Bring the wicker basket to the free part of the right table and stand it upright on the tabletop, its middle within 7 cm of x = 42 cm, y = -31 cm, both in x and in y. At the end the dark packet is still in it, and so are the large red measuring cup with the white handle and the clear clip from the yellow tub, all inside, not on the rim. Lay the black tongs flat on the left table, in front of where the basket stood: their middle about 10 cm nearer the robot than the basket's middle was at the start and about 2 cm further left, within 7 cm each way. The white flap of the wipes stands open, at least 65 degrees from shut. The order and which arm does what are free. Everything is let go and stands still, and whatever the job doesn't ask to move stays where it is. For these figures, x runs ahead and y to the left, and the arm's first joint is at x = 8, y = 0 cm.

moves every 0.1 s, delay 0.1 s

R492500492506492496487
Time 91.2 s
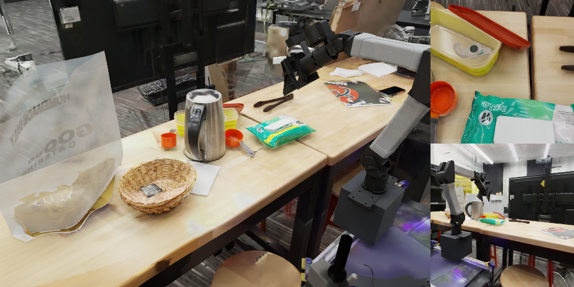C531 R563615528448566554572500570073

R483500484511483492487
R471501469517472488494
R465505461519466484507
R463510456521463482500
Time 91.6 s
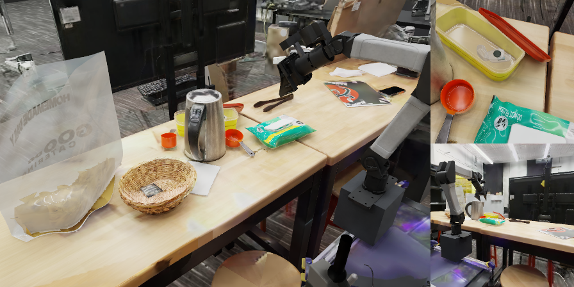C531 R555613520440563549555488582061

R462513456521462481500
R463516457522462480500
R462518458522462480500
R461517458522461480500
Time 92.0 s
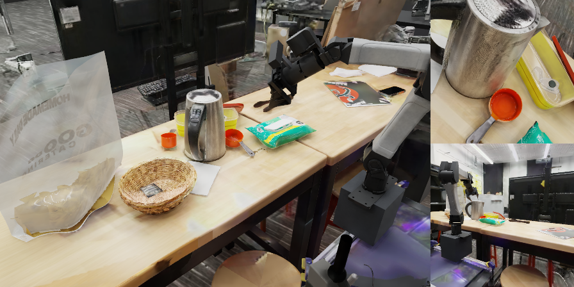C531 R541614502430564533512465593060

R460512458523461481500
R459508458523460482500
R462510456523460481500
R465514456523459479500
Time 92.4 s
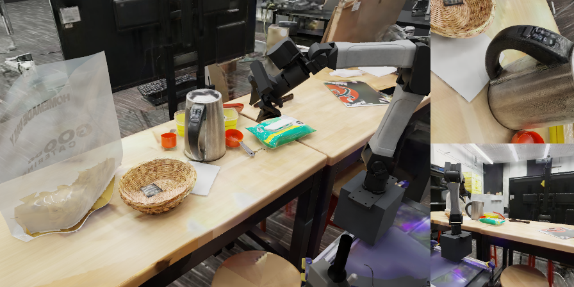C531 R525616486429568517468447579060

R467518455523459478500
R468519455523458477500
R469520454522458477500
R472520457521460478500
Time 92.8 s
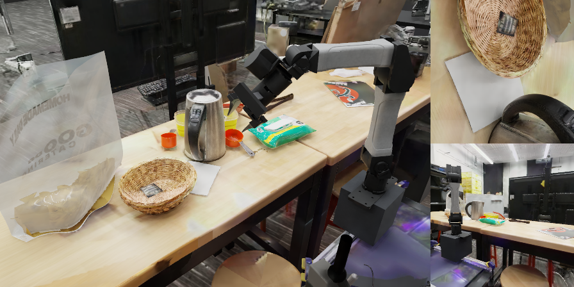C531 R511616470436576505433441544060

R475520459519462479500
R481520465517468481500
R484519471514473483500
R489518479510481486500
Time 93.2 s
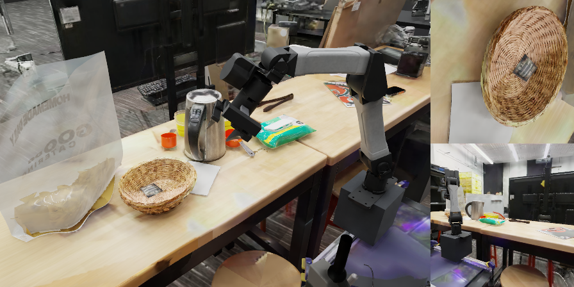C531 R498617455445583498417445507060

R491516484507487489500
R499517492505492491500
R505517496503495492500
R508518499502497492500
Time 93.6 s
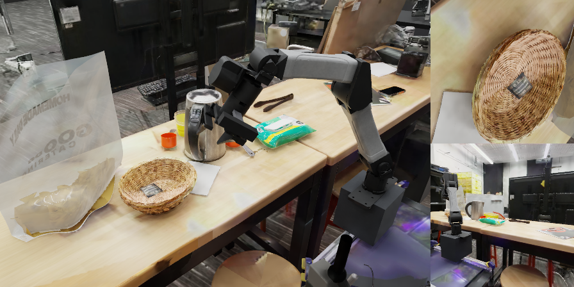C531 R493617450448585496415448493060

R507518499502498492500
R506517499501498493500
R506517499501498493500
R504516499501499494500
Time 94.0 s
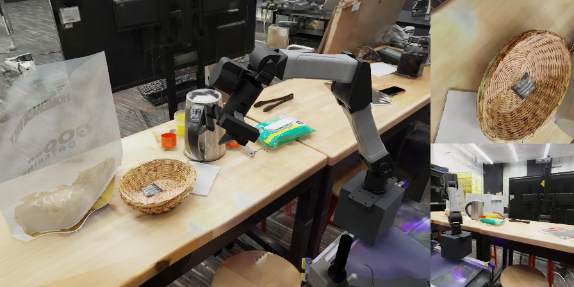C531 R494617450450586496414450491060

R503514499501499495500
R502510500501500496500
R501505500
hold
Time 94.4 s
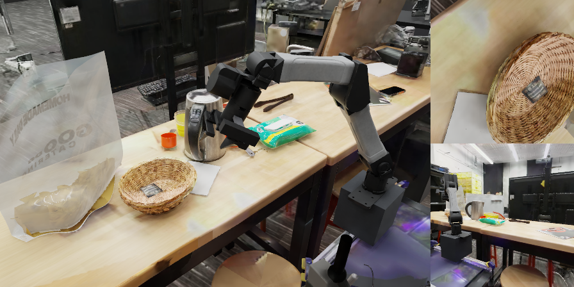C531 R495621450454589497412454490060

R499497499
R499496499
R499496500
R499496500
R499496501
R499496500
R499496500
R499496500
R499497500
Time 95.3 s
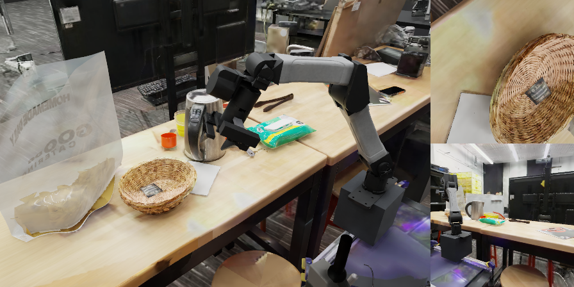C531 R495622450455589497411455490060

R499498500
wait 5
R491512501
R483523503
R475544506500501498500
R470563508500502495500
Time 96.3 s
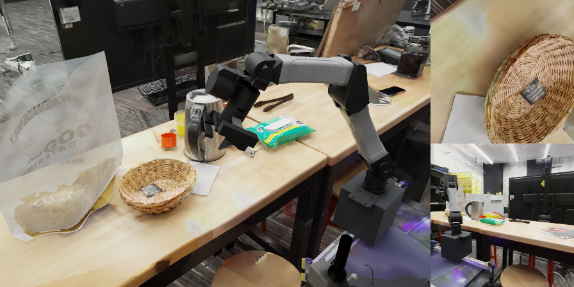C531 R493622449453588496412453490060

R470573511500502493500
R472573511501502493500
R476560508500501496500
R478548504500500498500
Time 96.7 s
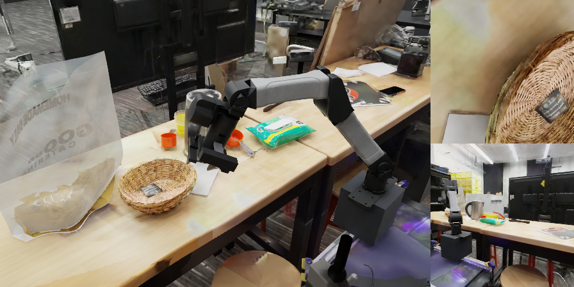C531 R485643452460592498409460492060

R480538502
R481533501
R485528502500500501500
R488524503
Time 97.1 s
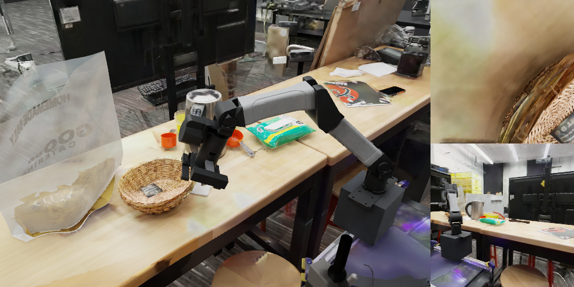C531 R480655452462592498408462492060

R492516503
R494510504
R496507504
R497508504
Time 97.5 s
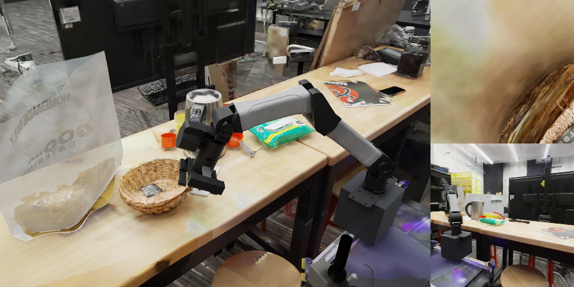C531 R478659451461592498408461492060

R498508505
R499508504
R500508503
R501506501
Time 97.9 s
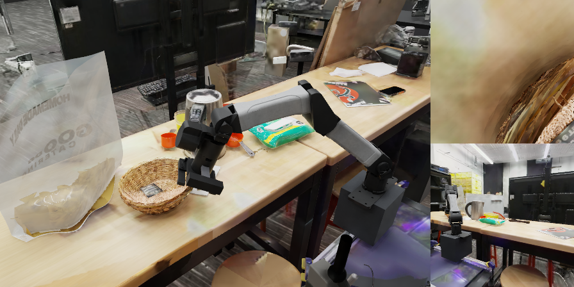C531 R477659452460592498408460493060

R502503499
R502502499
R502502499
R502501499
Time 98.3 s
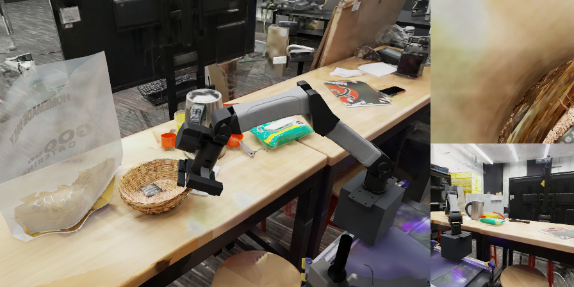C531 R477660453461592498408461493060

hold
hold
R501500499500500499460
R501499499500500499460
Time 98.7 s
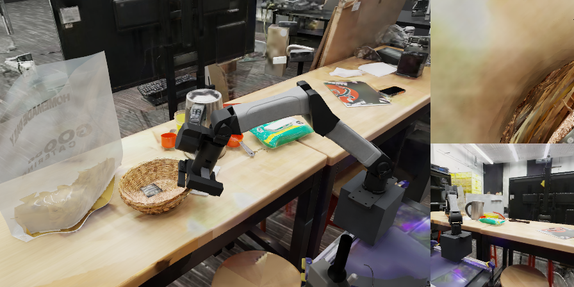C531 R478661453461592498408461493053

R501499499500500499460
R501499500500500499476
R503502500500500498486
R504503500500500498486
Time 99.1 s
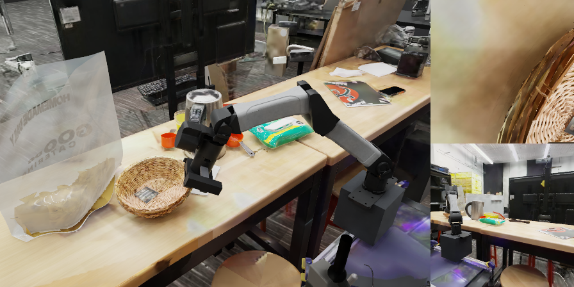C531 R477660453460592498409460493014

R504503500500500498486
R504503500
R504503501
R504503500
R503502500
R503503500
R503503501
R502502501
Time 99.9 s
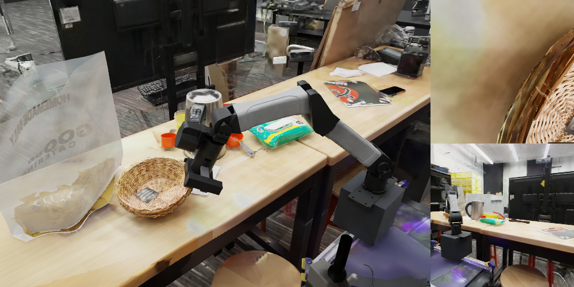C531 R477660453461592498408460493014

R502503500
R502502500
R502502501
R502502501
R502502501
R502502500
R502502501
R502502501
R501502501
R502502500
R502502500
R501502501
R501502501
R501502500
R501502500
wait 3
R504489500501499498490
R508477500
R518461493500498500490
R525448486500496504490
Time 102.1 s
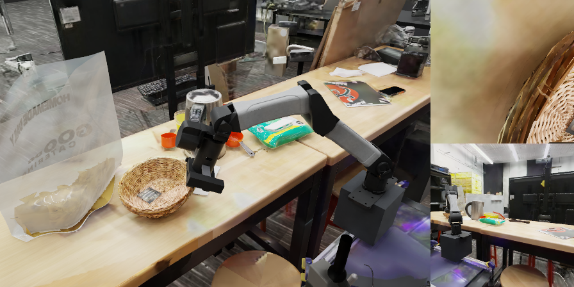C531 R479659453464593498407464493014

R544441476499493507490
R558435467499491509490
R564435468498493512490
R558436473497495515490
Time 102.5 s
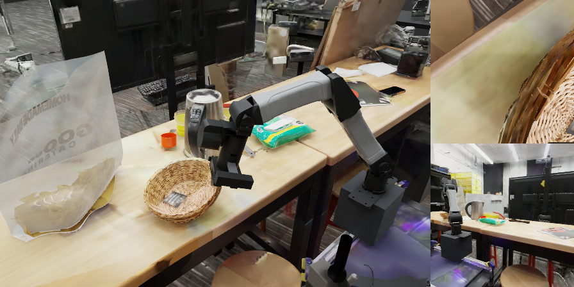C531 R502655448476597498404476485014

R554440490496502518490
R551441504496508520490
R548446523497514521490
R545452532497518521490
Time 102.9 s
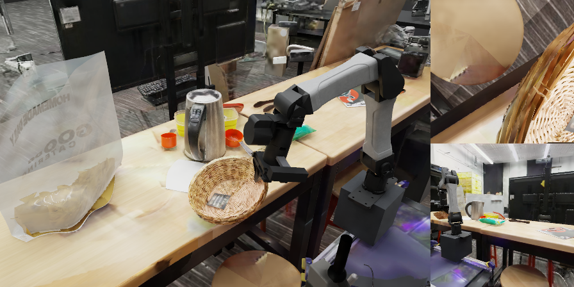C531 R531647446480598499404480482014

R545459539498520519490
R547465543498521518490
R547468546499521517490
R548470547499521516490
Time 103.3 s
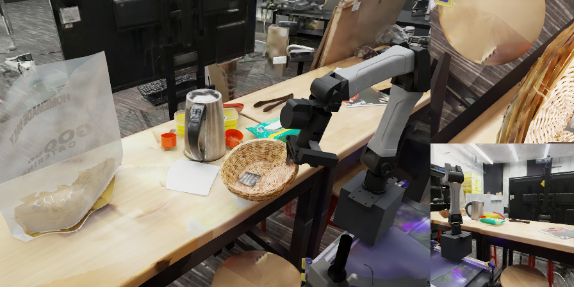C531 R555643459478597504403478498014

R543471549500522516490
R540473552500523516490
R534476558501526517490
R529477562502527517490
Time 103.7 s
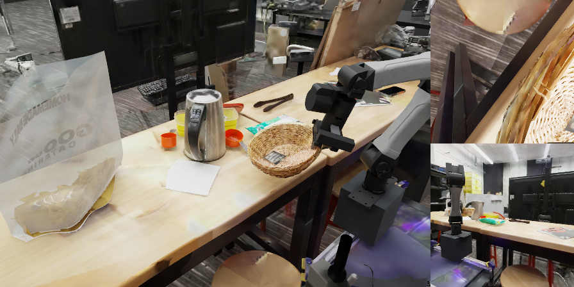C531 R576640476477597510406476522014

R523478568504528517490
R517479573507529517490
R516479579510531517490
R516478585513532516490
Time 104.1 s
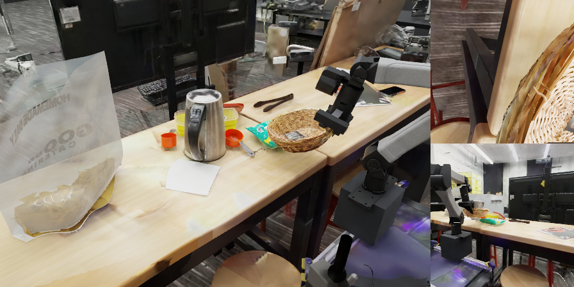C531 R593639497483597517423476560014

R516476591516533515490
R517472598519534514490
R518467605523534513490
R523466612526537510490
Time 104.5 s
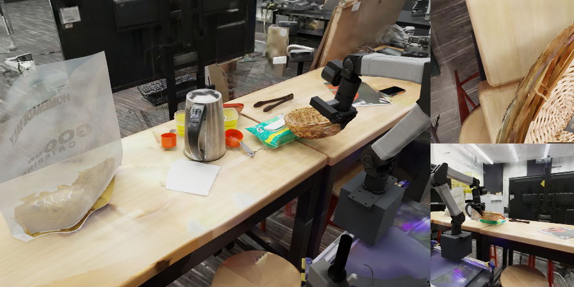C531 R606643516492598517454481587014

R524475610527534508490
R524482606528531506490
R518495591527522505490
R513502579527515504490
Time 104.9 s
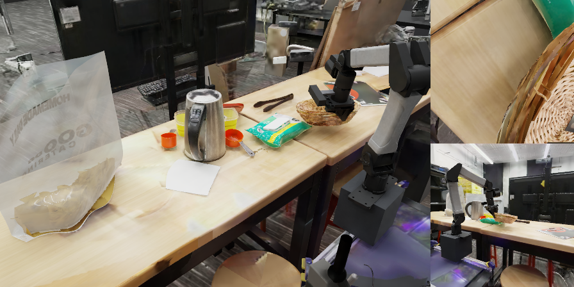C531 R616648538499598521486479597014

R507505565525509503490
R506509554523507502490
R503504545521505502490
R503503535517504501490
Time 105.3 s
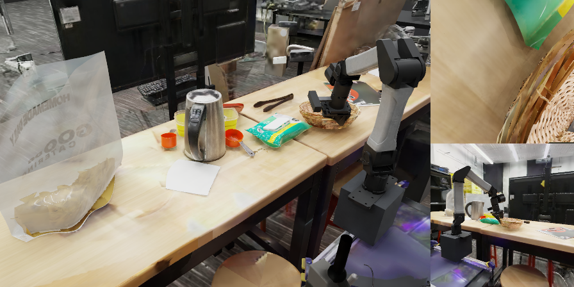C531 R619658548500596528494472596014

R503500526513503500490
R504499520510503500490
R504497517509503500490
R504495516508503500490
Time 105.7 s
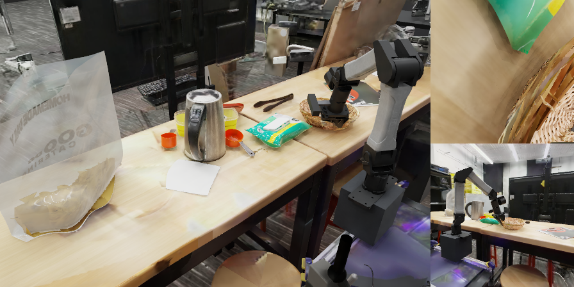C531 R619662551499595532496468595015

R503495516508502500490
R503495516508502500490
R503495516508502500490
R504495516508503500490
R503495516508503500490
R503495516508502500490
R503495516508502500536
R503495516508502500536
R503495516508503500533
R502486521511502500511
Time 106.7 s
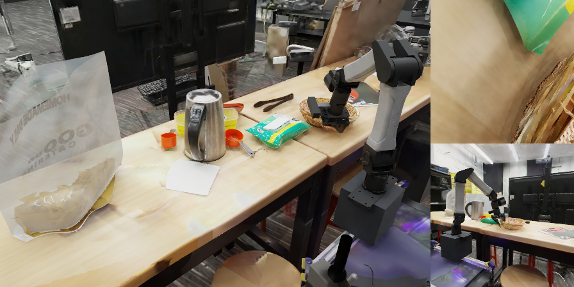C531 R620665549500596529496471596046

R501481524513502501500
R500481522512502501500
R499483519510501501500
R498485514508501501500
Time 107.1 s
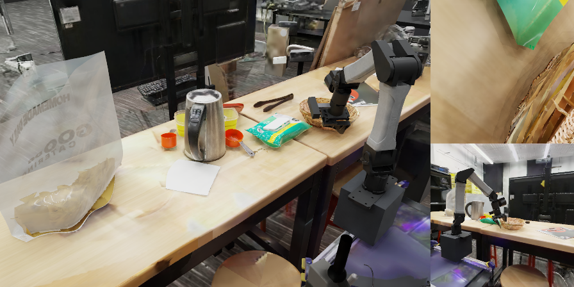C531 R621664552501594533497467594049

R498488510506500501500
R498492506503500501500
R499497502
R500489488496500499500
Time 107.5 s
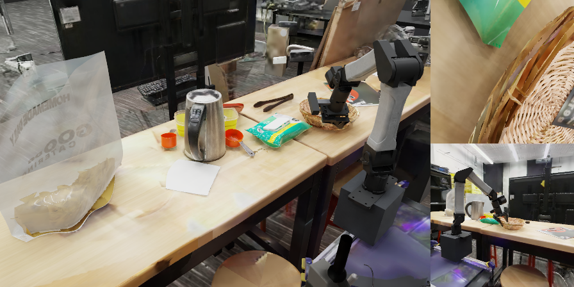C531 R620661555500592539498461592049

R502479476492500499500
R500460475494498499500
R497447479496495499500
R481449502500486498500
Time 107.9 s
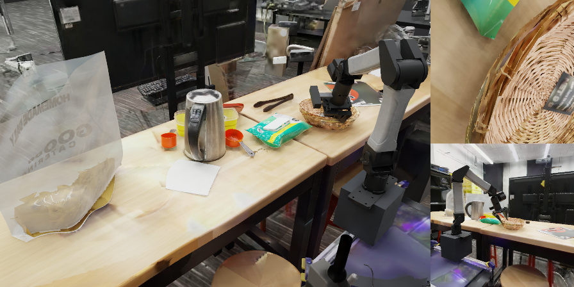C531 R621651553500592540498460592049

R466456522503478498500
R454469536503471497500
R449481542502468496500
R449490543500468495500
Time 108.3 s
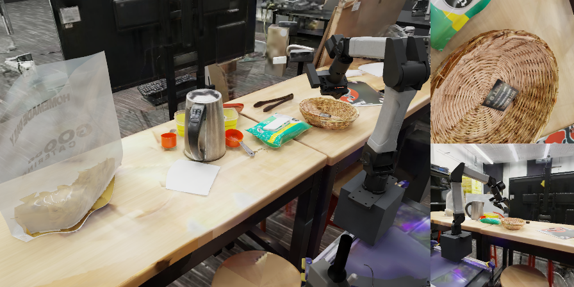C531 R611630564493586551482449584049

R447491543500467495500
R450490541501469496500
R453491538501471496500
R460496530500475496500
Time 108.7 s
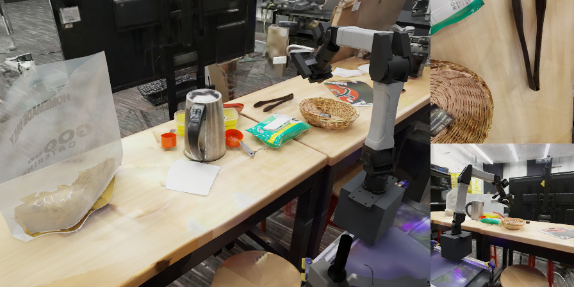C531 R596621580481582555458443571049

R465502524498478496500
R473509515496484497500
R479513510495488497500
R486518502494492498500
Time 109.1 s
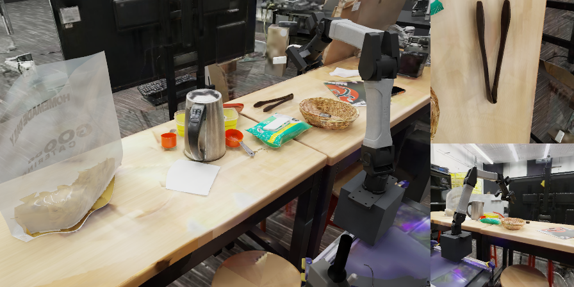C531 R587614591473578557447439559049

R490521497493494498500
R492523495492495498500
R492523495493495498500
R492522496493495498500
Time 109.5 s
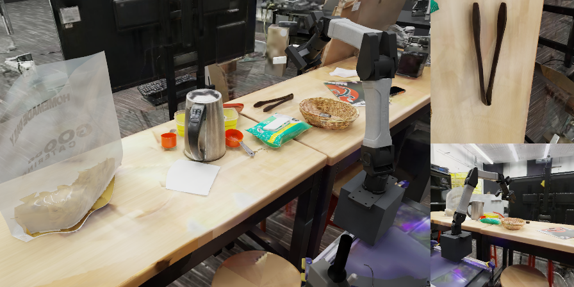C531 R586613592472578556445439557049

R492522496493496499500
R493520496493497499500
R496514497495498499500
R498505498
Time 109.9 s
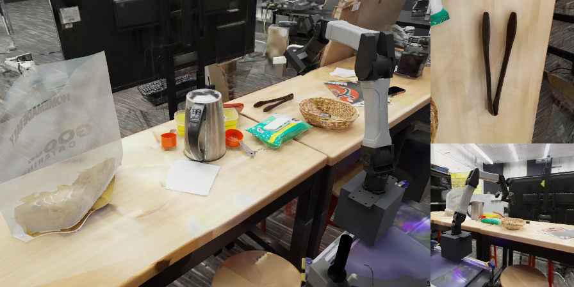C531 R584618591471581551442443559049

hold
R500496501
R501496501
R501497501
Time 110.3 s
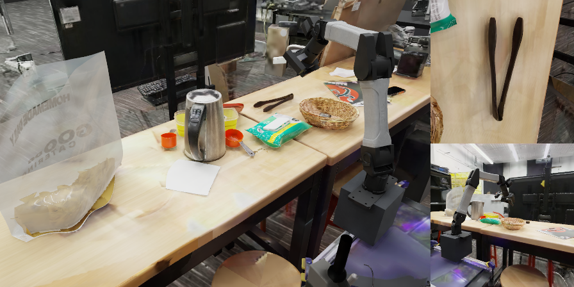C531 R584619590471582549442444559049

R500497501
R500497501
R501497501
R500498501
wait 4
R497509508500501498479
R493520515499501495479
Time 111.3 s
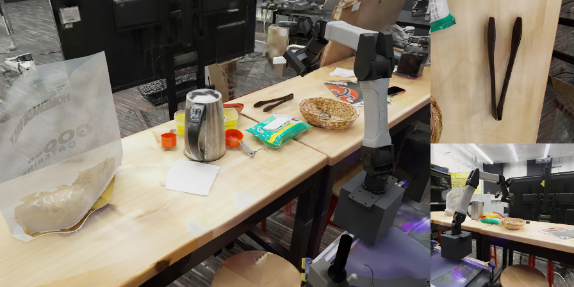C531 R584619591471582549442444559044

R485538524497501492490
R480555529494501490509
R479564530493502488500
R481564528493502488500
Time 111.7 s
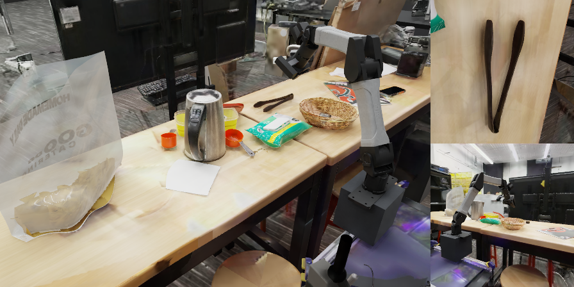C531 R577629598475585547438449559028

R484557527494502489500
R485552527495502491500
R490547523497503494500
R494545517498503495500
